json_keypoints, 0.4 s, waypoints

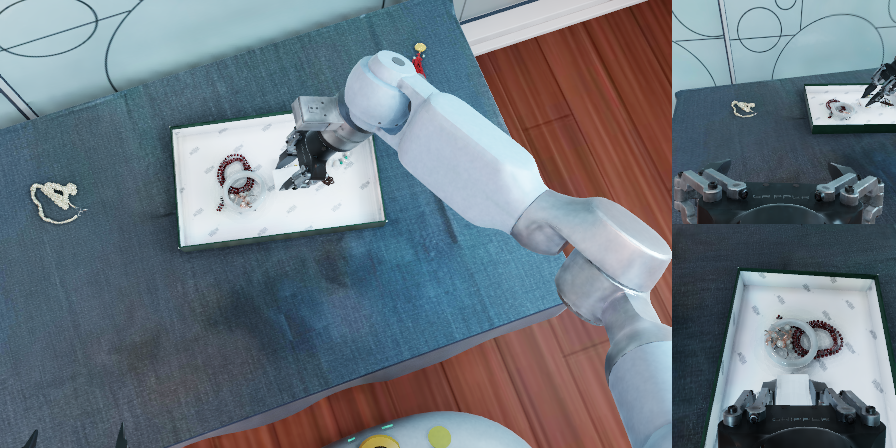R 593 -7 53, 8 50 -86, 99 -15 0, 35. L 302 339 238, 79 -19 -59, -26 -97 -2, 104. Camera 182 46 1187, 26 -9 -96, -34 -94 0
{"right": {"points": [583.2, -67.2, 156.1, 565.4, -2.7, 52.8, 619.8, -11.0, 52.9]}, "left": {"points": [207.7, 362.2, 308.7, 286.2, 279.1, 236.9, 317.9, 398.6, 239.8]}}

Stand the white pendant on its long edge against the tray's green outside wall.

{"right": {"points": [444.8, -122.8, 157.6, 428.6, -55.3, 56.8, 476.6, -61.6, 56.5]}}
